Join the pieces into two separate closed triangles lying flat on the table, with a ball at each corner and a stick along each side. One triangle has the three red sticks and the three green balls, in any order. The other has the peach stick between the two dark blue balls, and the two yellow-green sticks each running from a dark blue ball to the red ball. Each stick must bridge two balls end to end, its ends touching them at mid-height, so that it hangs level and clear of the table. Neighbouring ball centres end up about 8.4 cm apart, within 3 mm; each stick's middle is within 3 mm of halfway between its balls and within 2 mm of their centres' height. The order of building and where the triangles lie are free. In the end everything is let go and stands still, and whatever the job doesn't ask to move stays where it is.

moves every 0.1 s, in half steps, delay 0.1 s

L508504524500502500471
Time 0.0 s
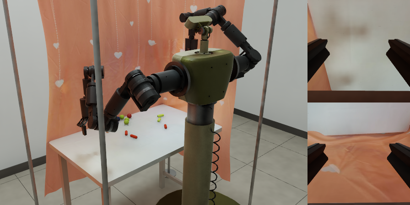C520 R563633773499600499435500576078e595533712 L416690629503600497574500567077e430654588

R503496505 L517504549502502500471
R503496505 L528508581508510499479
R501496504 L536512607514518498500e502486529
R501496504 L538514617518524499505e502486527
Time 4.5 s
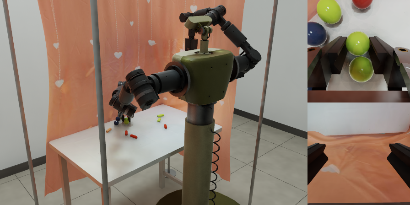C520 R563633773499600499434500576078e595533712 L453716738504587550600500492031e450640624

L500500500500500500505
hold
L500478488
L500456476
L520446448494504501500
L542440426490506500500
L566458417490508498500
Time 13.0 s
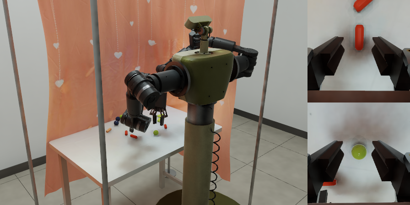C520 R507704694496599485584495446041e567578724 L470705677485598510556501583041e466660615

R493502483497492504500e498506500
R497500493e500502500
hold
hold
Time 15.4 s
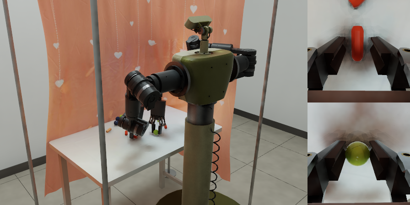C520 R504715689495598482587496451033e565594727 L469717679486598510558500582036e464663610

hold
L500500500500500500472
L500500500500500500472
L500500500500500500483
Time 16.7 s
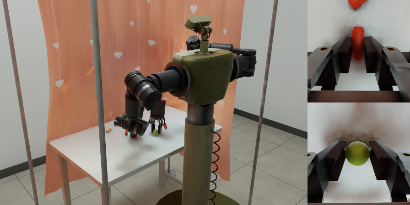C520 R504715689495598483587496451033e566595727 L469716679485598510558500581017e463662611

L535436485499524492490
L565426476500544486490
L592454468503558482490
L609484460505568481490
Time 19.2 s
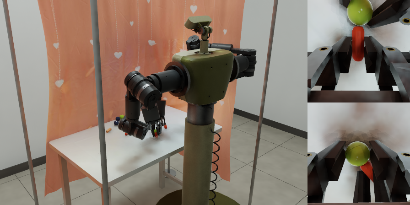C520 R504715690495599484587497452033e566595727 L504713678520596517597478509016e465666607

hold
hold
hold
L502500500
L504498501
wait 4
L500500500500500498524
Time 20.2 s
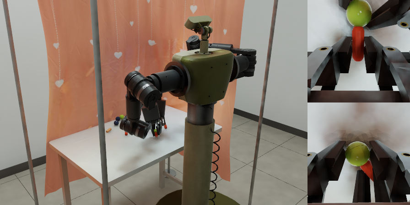C520 R504715690495599484587497451033e566595727 L504713679520596517597478509016e466665608

L500500500500500498524
L502500500500500500520
L500500500500500500506
hold
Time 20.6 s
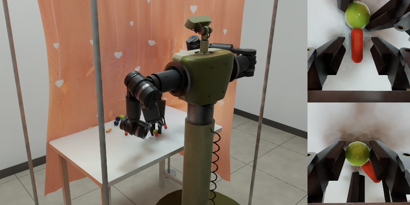C520 R504715690495598483587497451033e566595727 L504712679521596518597477509037e466665608

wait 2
L492478497500498502500
L487456494
L452454521507494507500
L420460548514490514500
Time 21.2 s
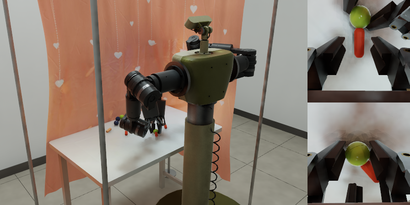C520 R504715690495598483587497451033e566595727 L501707680519596519597479510038e465664610

L405472562517486519500
L402484570519484521500
L403490574523482524500
L405492578525480524500
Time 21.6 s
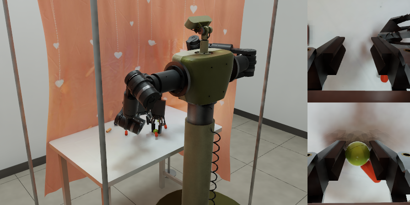C520 R504715690495599484587497451033e566595727 L482701693503594533598491518038e459660612

L412498583527480524500
L417500588529482525500
L430506596527484522500
L437510604525484520500e534506513
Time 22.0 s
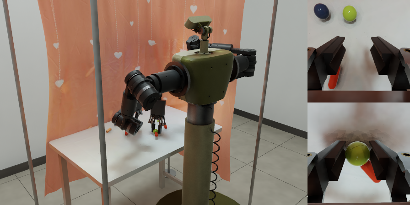C520 R504715690495598484587497451033e566595727 L462701713480584550595503532038e457659611

L446512599522488516500e539502520
L453510596520490513500
L461512579513494510500
L470508564507498505500
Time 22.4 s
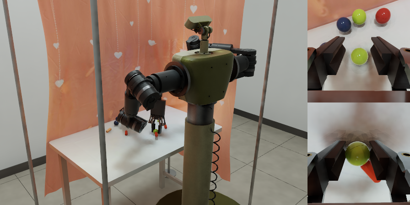C520 R504715690495598484587497451033e566595727 L451705733466573560591508541038e462658615

L479502545
L485500530
L494500515
L499498504
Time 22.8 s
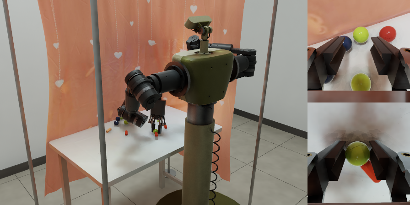C520 R504715690495598484587497451033e566595727 L447705742464570561590509542038e463653620

hold
hold
L490500484502502500505
L481502467506504499505
L481502467516514499500
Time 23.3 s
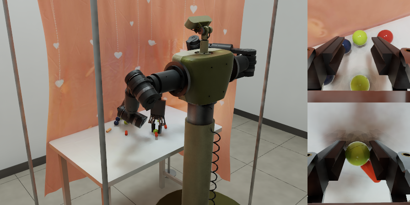C520 R504715690495598484587497451033e566595727 L446704741466569564591507542039e461655617

L482506471525524498500
L481508469520520499500
L484504471516516499500e488540423
L482504471508508499500e502532446
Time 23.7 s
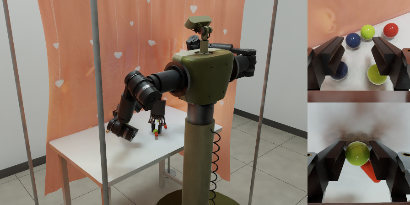C520 R504715690495598484587497451033e566595727 L442704734476559577596501529040e451664600

L481506469
L491504482
L496500497
hold
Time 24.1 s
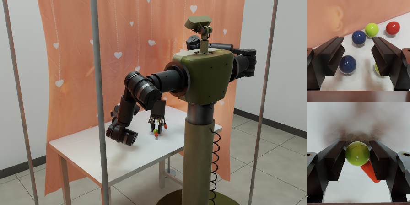C520 R504715690495598484587497451033e566595727 L440704730478557579596500527040e451668593

hold
L498516516
L493530531
L491528535
L492526535
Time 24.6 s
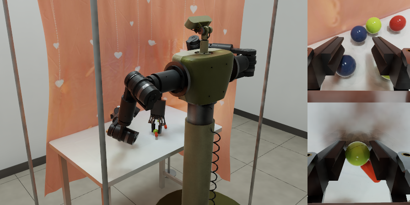C520 R504715690495598484587497451033e566595727 L439710734478558579596500527040e452668595

L494518525
L495510517
L499506508
hold
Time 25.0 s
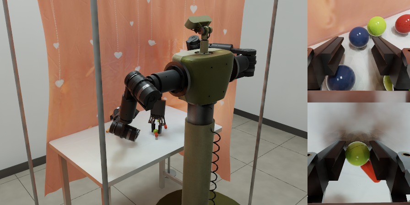C520 R504715690495598484587497451033e566595727 L438714738478558579596500527040e454666599

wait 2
L500500502
L497502504
L499502504
L499502504
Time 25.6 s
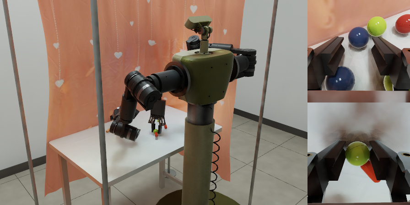C520 R504715690495598484587497451033e566595727 L438714739478558579596500527040e454666600

L497502504
L497502504
L499502504
L499502504
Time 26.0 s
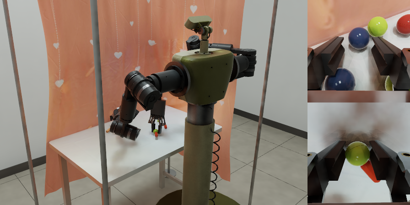C520 R504715690495598484587497451033e566595727 L437714740478558579596500527040e454666601

L499502504
L499502504
L499502504
L497502504
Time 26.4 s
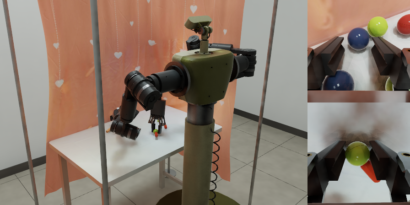C520 R504715690495598484587497451033e566595727 L437715740478558579596500527040e454665601

L497502504
L499502504
L499502504
L499502504
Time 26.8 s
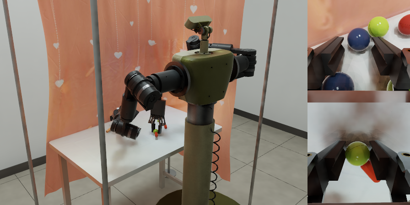C520 R504715690495598484587497451033e566595727 L437715741478558579596500527040e455665602

L499502504
hold
hold
hold
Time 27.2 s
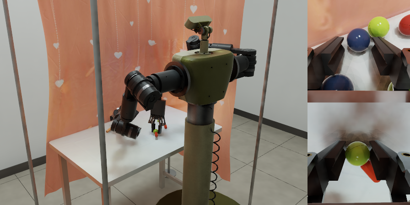C520 R504715690495598484587497451033e566595727 L437716742478558579596500527040e455665603

hold
L500498502
L499498504
L499498504
L500496502
L500496502
L500498502
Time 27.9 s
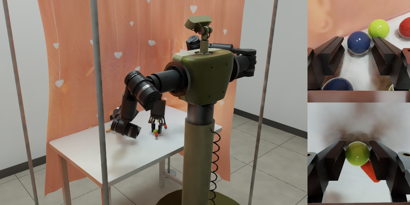C520 R504715690495598484587497451033e566595727 L437715743478557579596500527040e455664603

hold
hold
hold
hold
L500500500500500500485
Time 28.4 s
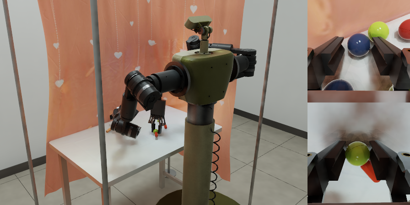C520 R504715690495598484587497451033e566595727 L437714743478557579596500527040e455664603

L502500500500500500485
L500500500500500500489
L500500500500500500495
L500500500500500500495
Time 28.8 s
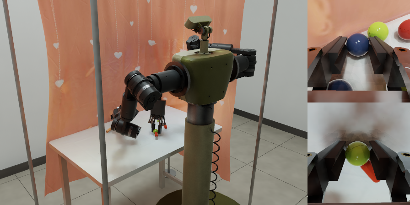C520 R504715690495598484587497451033e566595727 L437714743478557579596500527030e454664603

L500500500500500500495
L500500500500500500505
hold
L505484483498502502500
L512470463496504501500
L529454442483520503500
L546442424470534508500
L578458439465546507500e447448518
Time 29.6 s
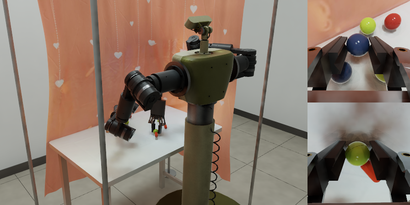C520 R504715690495598484587497451033e566595727 L442707733485564575599504516031e447661600

L603470461463556506500e480442553
L621486476465562503500
L623490487468566499500
L620502486475562494500e531448572
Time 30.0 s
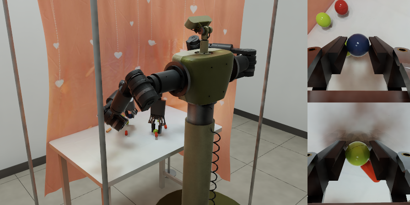C520 R504715690495598484587497451033e566595727 L464702725511582556595509470031e440649609

L613506489483556491500e549468560
L592524494489544492500
L572538495491532491500
L543542499495518493500
